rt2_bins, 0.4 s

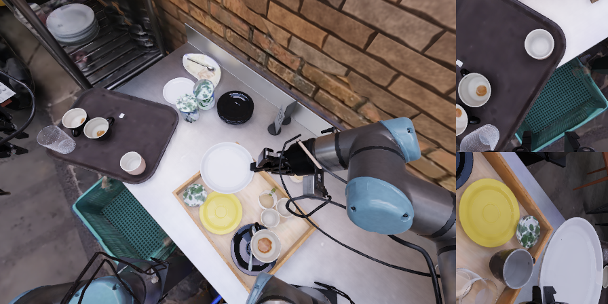R 359 -49 237, 1 70 -71, 1 71 70, 5. L 309 491 338, 9 4 -100, -92 -37 -10, 34. Camera 165 3 766, 39 5 -92, 13 -99 0

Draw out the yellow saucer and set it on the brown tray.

0 128 128 127 128 128 128 254 130 115 122 129 132 111 157
